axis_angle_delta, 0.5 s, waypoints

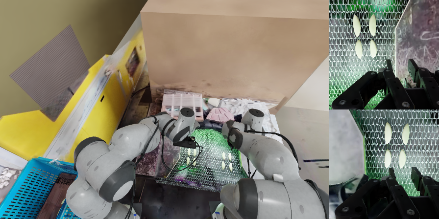R 345 -389 168, -8 2 -100, 19 98 0, 32. L 388 -65 168, 0 1 -100, 19 98 1, 31. Camera -77 33 1129, 62 1 -79, -2 -100 -3

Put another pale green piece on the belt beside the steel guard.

done
